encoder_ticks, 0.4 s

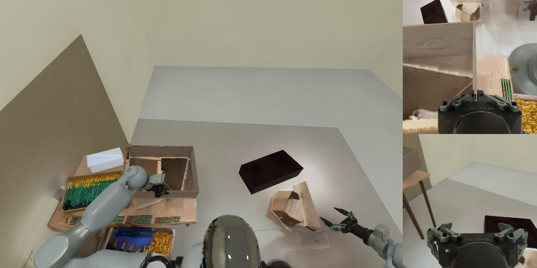R joints -124 39 110 94 42 -20 -74, 298 -564 218, 73 39 -56, 49 -87 3, 101. L joints 139 5 -113 -116 -28 31 68, 385 258 153, 16 -38 -91, -99 -9 -13, 3. Camera -60 76 1180, 66 1 -75, 4 -100 2
641,2494,3301,3114,2531,1818,1201,101,3625,2107,759,730,1731,2401,2826,3

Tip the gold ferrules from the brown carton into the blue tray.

641,2494,3301,3114,2531,1818,1201,101,3694,2139,798,801,1604,2358,2739,0
